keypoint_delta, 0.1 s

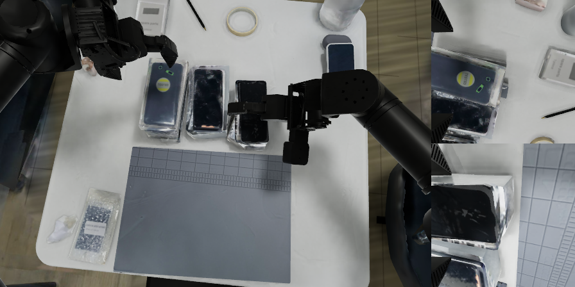R 76 888 334, -48 84 25, -88 -47 -8, 108. L -153 734 375, 13 99 10, 97 -15 19, 108. Camera 914, 0 96 27, 100 0 0

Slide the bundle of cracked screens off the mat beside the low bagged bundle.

R497499501495497499504500501 L500500500504499501496500499
